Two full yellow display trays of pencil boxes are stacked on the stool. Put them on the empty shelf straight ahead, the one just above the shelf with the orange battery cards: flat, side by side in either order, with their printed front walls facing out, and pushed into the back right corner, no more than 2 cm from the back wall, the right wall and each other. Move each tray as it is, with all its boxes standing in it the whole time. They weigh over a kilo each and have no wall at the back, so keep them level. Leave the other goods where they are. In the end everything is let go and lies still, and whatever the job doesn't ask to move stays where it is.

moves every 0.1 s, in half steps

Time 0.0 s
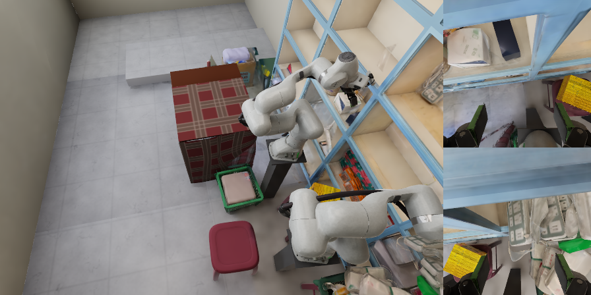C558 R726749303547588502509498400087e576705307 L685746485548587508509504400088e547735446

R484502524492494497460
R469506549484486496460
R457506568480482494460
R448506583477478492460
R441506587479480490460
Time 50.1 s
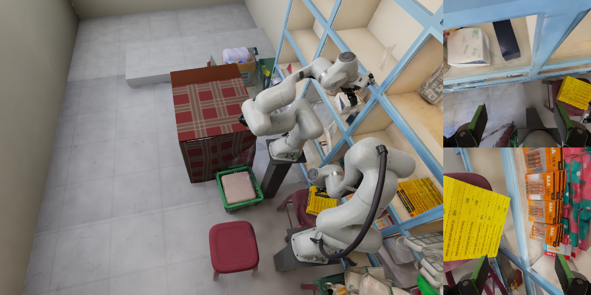C558 R685861397564577504576436503088e656699363 L685746485548587508509504400088e547735446

R487550485497502514500
R487542485497502514500
R490534483497502512500
R492526483497502512500
R492520481499500510500
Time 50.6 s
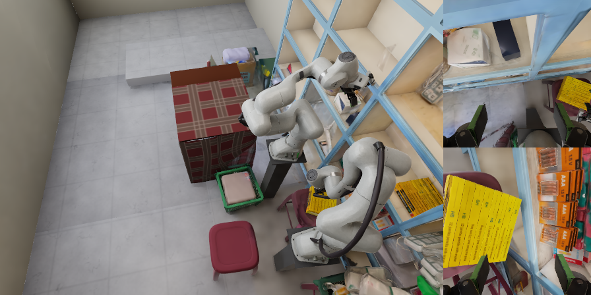C558 R683869397561579503579439504088e659705368 L685746485548587508509504400088e547735446

R492518481499500510500
R490516481499502510500
R490516481497502510500
R492510481497502510500
R494506481497502508500
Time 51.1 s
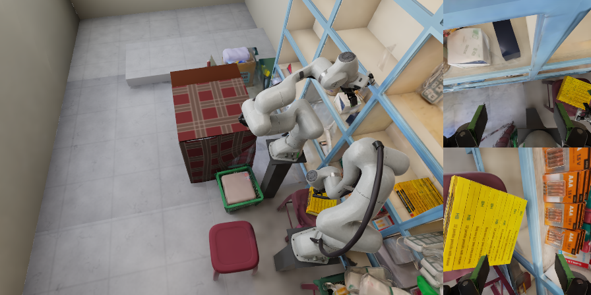C558 R683872398560580503580440504088e660708370 L685746485548587508509504400088e547735446

R494500479497500508500
R494496479497500506500
R494494479497500506500
R496494480497502506500
R496494480
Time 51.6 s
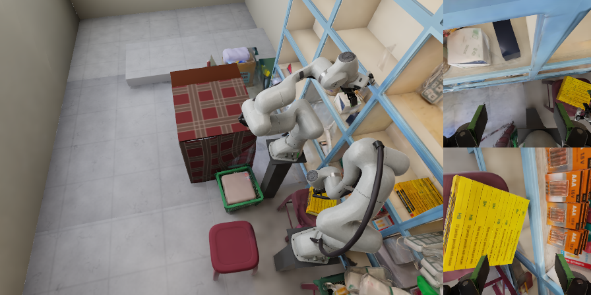C558 R682873397558581503581442503088e661708370 L685746485548587508509504400088e547735446

R498492482
R497490486
R497488494
R498486500
R498486504
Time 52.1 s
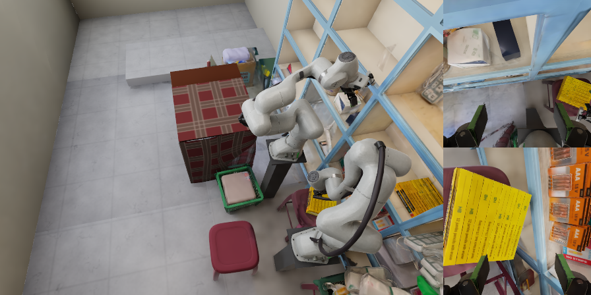C558 R682873395557582502582443503088e662708369 L685746485548587508509504400088e547735446

R500488504
R500492502
hold
hold
R500504498
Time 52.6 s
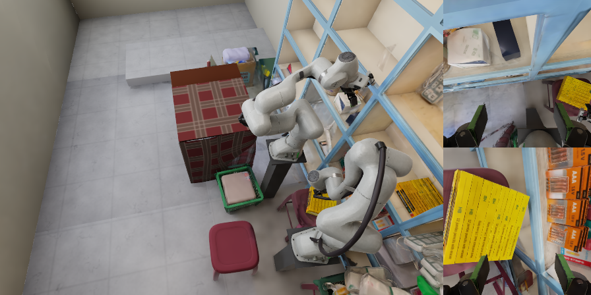C558 R682871395557582503582443504088e662706368 L685746485548587508509504400088e547735446

R500504498
R500504498
R500504498
R500504498
R500504498
R500504500
R500504500
R524522496494500503460
R549540495489498507460
R569554495485500511460
R583568496482500514460
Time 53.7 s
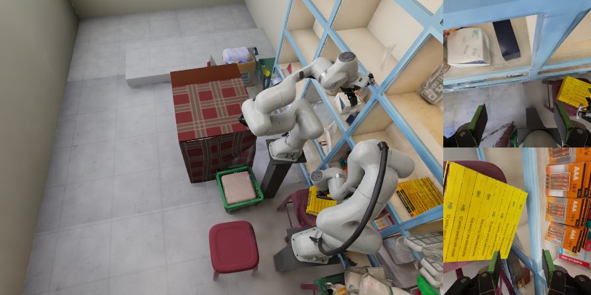C558 R688874394556583499583444507052e665708368 L685746485548587508509504400088e547735446

R586578501482500516460
R582580502482498516460
R580580502482498514467
R578580502482498514481
R576578504482500514493
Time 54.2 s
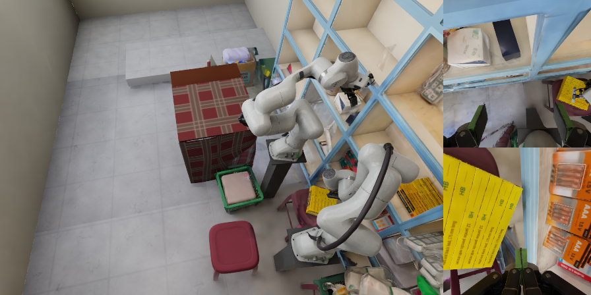C558 R703884392549587489587453514000e677718369 L685746485548587508509504400088e547735446

R572582503480500518500
R570588503480502520500
R556576506484500519500
R535586508482504524500
R517592508479508532500
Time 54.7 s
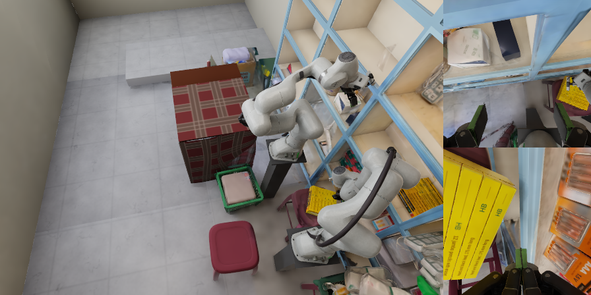C558 R714896391537590476592467518000e686729369 L685746485548587508509504400088e547735446

R505592513481510534500
R501590514483510534500
R499578510487510531500
R499568508489510527500
R499556506492510523500
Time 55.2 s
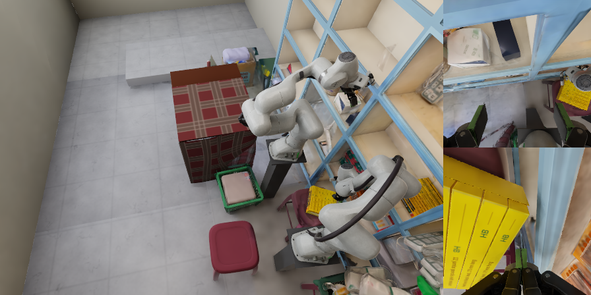C558 R714907392516592465598488515000e695742365 L685746485548587508509504400088e547735446

R497546506494508520500
R495538506497508514500
R493532505497506512500
R489528505497506510500
R485526507497504510500
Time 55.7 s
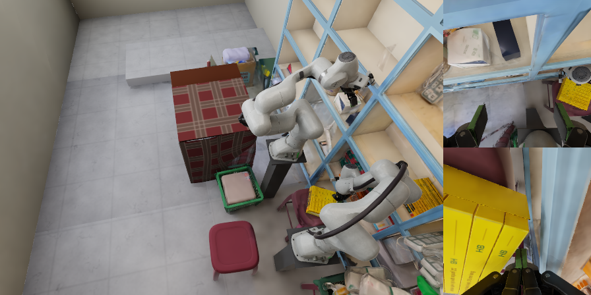C558 R713911392506593464599497511000e699747362 L685746485548587508509504400088e547735446

R469522511497504512500
R452520513495506514500
R440520514495506514500
R432522515496506516500
R422522518498504518500
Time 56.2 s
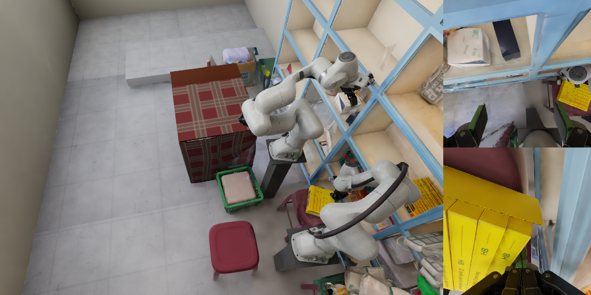C558 R708911394500593462600503509000e700749362 L685746485548587508509504400088e547735446

R412520519498504520500
R404518519500504520500
R398516518500504520500
R386514515502504518500
R378512512502502518500e500516502
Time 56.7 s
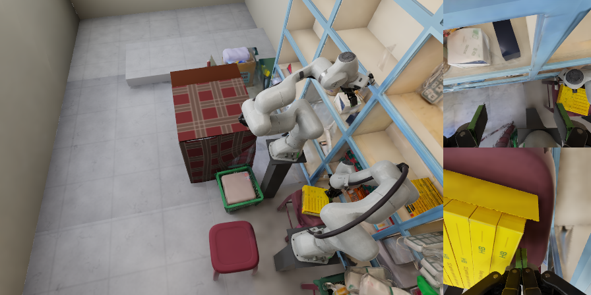C558 R697912398493593463599511509000e700750362 L685746485548587508509504400088e547735446

R397510504503502514500e502512500
R405510501503502510500
R416510498503504508500
R448512495504502498500
R475512493505500490500
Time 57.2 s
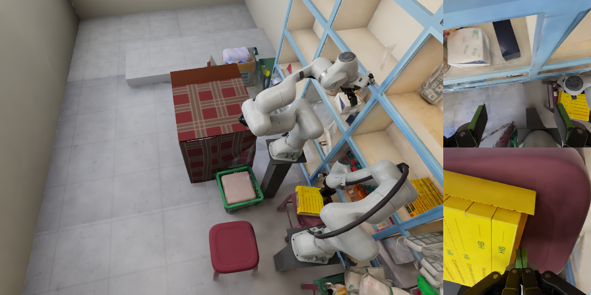C558 R687912400489593465598515510000e700750363 L685746485548587508509504400088e547735446

R493514491504496484500
R501512490504496482500
R501510490502496484500
R507506491502496484500
R515502489502494482500
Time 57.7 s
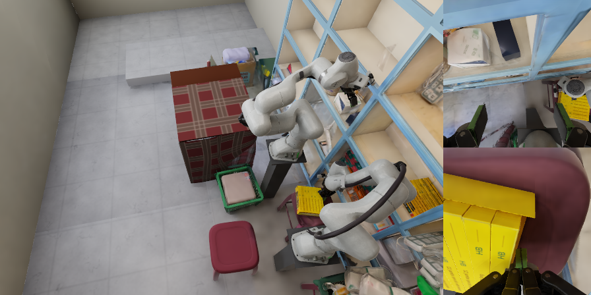C558 R688913400495594467599510512000e698750364 L685746485548587508509504400088e547735446

R519498490502494480500
R523496488502494480500
R525494488502494478500
R521494490502496482500
R515494491501496486500
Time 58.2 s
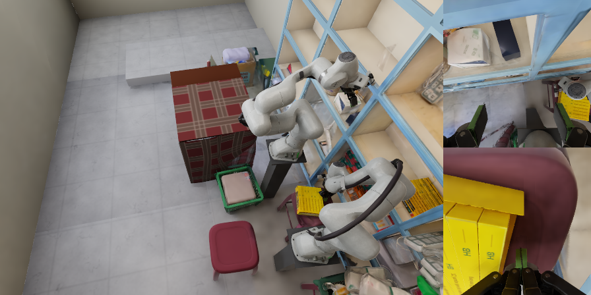C558 R691914399502595468599503515000e696749366 L685746485548587508509504400088e547735446

R509494491501498488500
R507496493501498490500
R505496490501498490500
R505496490501498492500
R503496492501498492500
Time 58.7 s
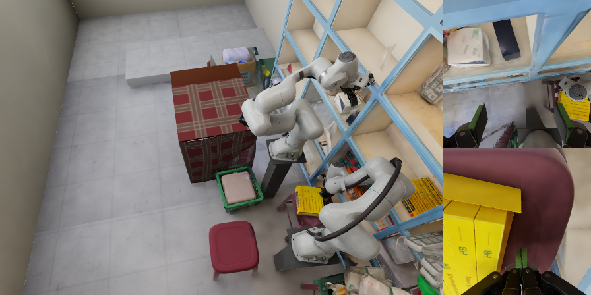C558 R692913399505595468599500515000e695748367 L685746485548587508509504400088e547735446

R500496496
hold
hold
hold
hold
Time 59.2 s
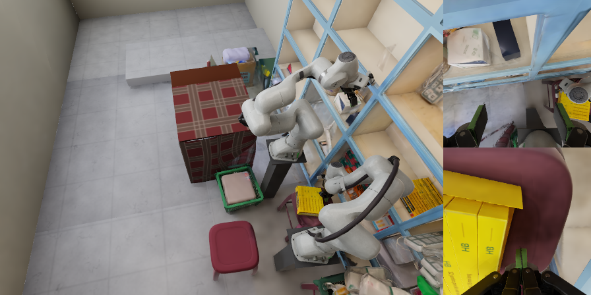C558 R692912399507594468599498516000e694747369 L685746485548587508509504400088e547735446

R502504498
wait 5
R498502522
R498502542
R491504553500502504500
R483506555497502506500
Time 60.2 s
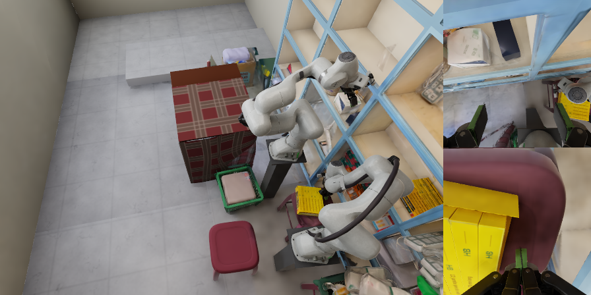C558 R692912403508595470599497516000e693747369 L685746485548587508509504400088e547735446

R462512538495504512500
R441518524492506517500
R424518515492508523500
R415514510491508525500
R407512509493508527500
